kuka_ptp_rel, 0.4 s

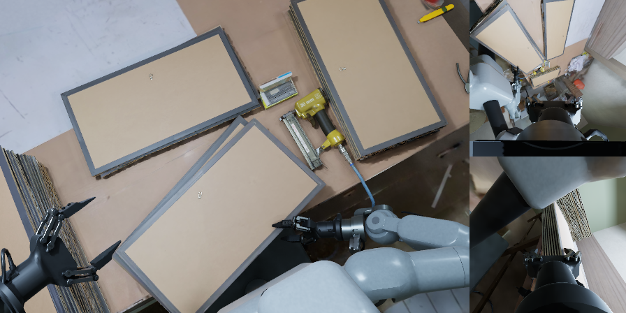R joints 2 -24 -100 134 -44 25 21, 185 -127 57, 41 83 -37, 50 14 86, 89. L joints 44 51 -37 -86 76 6 -86, 335 189 643, 27 -81 -52, 87 -2 49, 89. Camera 178 29 1363, 21 -11 -97, -47 -88 0

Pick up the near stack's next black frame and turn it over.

R: PTP_REL {A1 -0.18, A2 0.88, A3 -1.65, A4 -1.66, A5 -2.05, A6 -0.51, A7 2.58}
R: GRIP(89.1)
